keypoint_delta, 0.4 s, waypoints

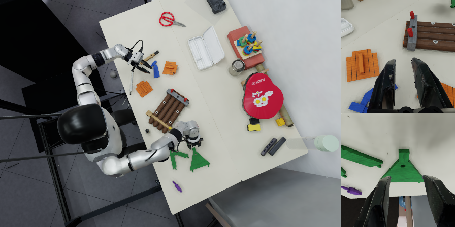R 124 985 10, 16 87 -47, 95 0 32, 38. L -109 918 401, 82 37 -43, -47 0 -88, 20. Camera 1040, 0 98 19, 100 0 0

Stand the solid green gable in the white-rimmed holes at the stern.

R503530489504500502496500499 L500500500498500496502500504
